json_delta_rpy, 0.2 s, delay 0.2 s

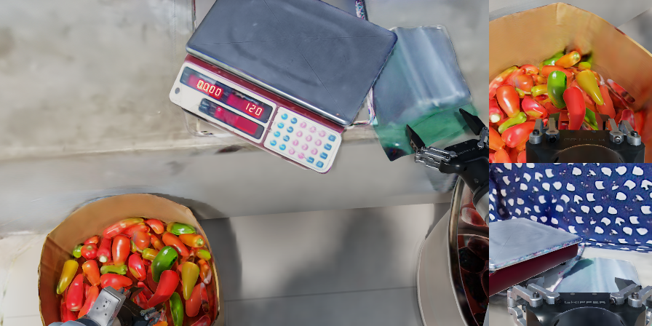R 539 -347 558, 93 24 -29, 24 -97 -1, 104. L 308 206 262, 40 -30 -87, -60 -80 0, 53. Camera 127 23 1381, 39 -3 -92, -8 -100 0

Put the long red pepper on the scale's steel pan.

{"left": {"position": {"x": -3.1, "y": 1.1, "z": -4.1}, "rotation": {"roll": 0.1, "pitch": 0.2, "yaw": 0.1}, "grip": 0.52}}
